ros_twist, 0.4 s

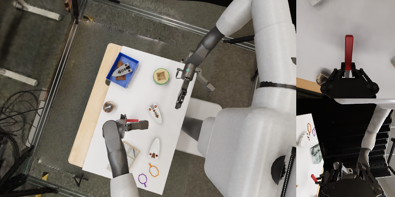R 196 -102 243, 10 99 11, 2 -12 99, 35. L 441 48 74, 1 -7 -100, -24 97 -7, 16. Camera 325 -62 927, 2 -6 -100, -97 -25 -1

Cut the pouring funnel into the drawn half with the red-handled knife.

right_twist: {linear: {x: 0.000, y: 0.000, z: 0.000}, angular: {x: 0.00, y: 0.00, z: 0.00}}
right_gripper: {position: 0.036}
left_twist: {linear: {x: -0.031, y: -0.059, z: 0.010}, angular: {x: -0.15, y: 0.08, z: 0.71}}
left_gripper: {position: 0.000}
